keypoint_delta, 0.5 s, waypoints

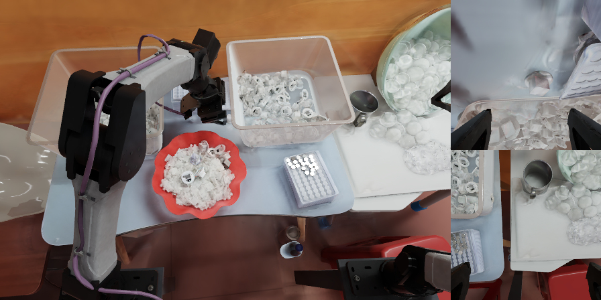R 420 338 268, -2 88 47, 100 -1 6, 90. L 5 595 410, 40 91 7, -5 -5 100, 60. Camera 652, 2 90 44, 100 -2 0

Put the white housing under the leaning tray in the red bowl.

R500500500495500499504500500 L515525505499502503497502493
